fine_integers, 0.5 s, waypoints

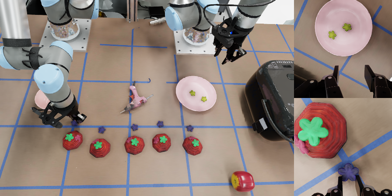R 527 -235 19, 0 0 -100, -51 -86 0, 23. L 347 360 236, 0 0 -100, -86 -51 0, 44. Camera 857 11 802, -49 7 -87, 2 100 7
52689,-23483,1930,-30303,8252,68,2312,34714,36045,23634,27229,-15579,26,4366

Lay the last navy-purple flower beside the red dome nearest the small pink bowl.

52683,-23403,1980,-30283,8247,-48,4419,34729,36050,23629,27222,-15613,17,4352
